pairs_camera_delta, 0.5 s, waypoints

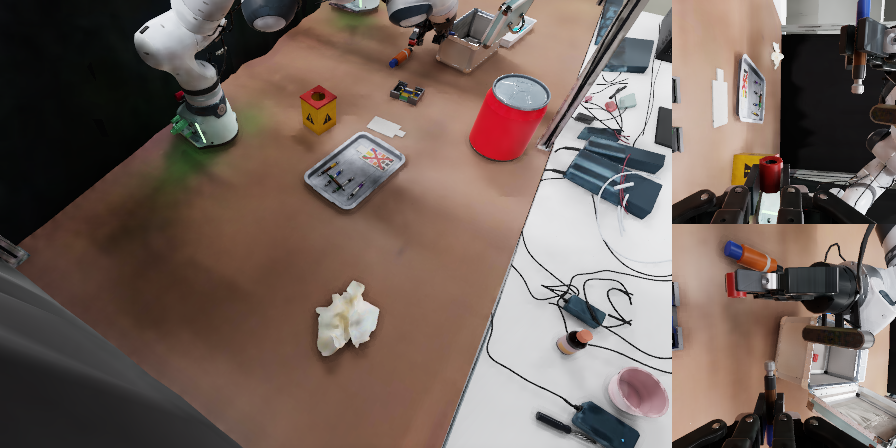R 358 -624 1171, 35 -10 93, 35 -91 -23, 9. L 271 -647 1270, -49 78 -40, -5 -48 -88, 19. Camera 868, 0 -56 -83

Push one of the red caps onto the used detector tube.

R: position x=+0 y=+0 z=+0 rotation rx=+0.0 ry=+0.0 rz=+0.0 grip=-9 | L: position x=+4 y=-30 z=-59 rotation rx=+0.1 ry=-0.1 rz=+0.0 grip=-19
